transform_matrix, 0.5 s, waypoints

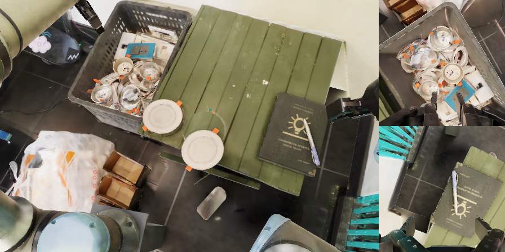R 353 -259 203, 14 -1 -99, -21 98 -3, 87. L 579 436 148, -1 -8 -100, 67 74 -7, 28. Camera 77 3 765, 34 15 -93, 18 -98 -9
right matrix: -0.969 -0.206 0.137 0.353 -0.209 0.978 -0.006 -0.259 -0.132 -0.034 -0.991 0.203; gripper: 0.087
left matrix: -0.740 0.673 -0.006 0.579 0.671 0.737 -0.084 0.436 -0.052 -0.066 -0.996 0.148; gripper: 0.028

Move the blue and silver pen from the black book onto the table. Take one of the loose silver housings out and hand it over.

right matrix: -0.959 -0.284 -0.001 0.346 -0.284 0.959 0.004 -0.229 0.000 0.004 -1.000 0.113
left matrix: -0.573 0.805 -0.156 0.641 0.820 0.563 -0.108 0.466 0.001 -0.190 -0.982 -0.006
